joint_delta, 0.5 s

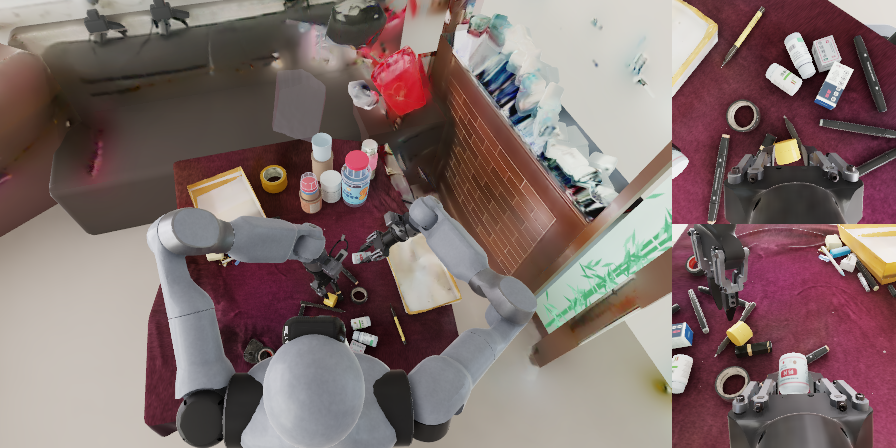R joints 6 44 -44 73 26 -7 -77, 521 -131 101, -7 64 -77, 99 16 4, 35. L joints 125 77 -73 -98 -50 9 40, 394 -31 94, -10 -21 -97, -75 66 -6, 35. Camera -128 -25 1313, 54 -2 -84, -3 -100 0

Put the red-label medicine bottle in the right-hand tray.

R497409514392523581434488 L590556456741593384617501
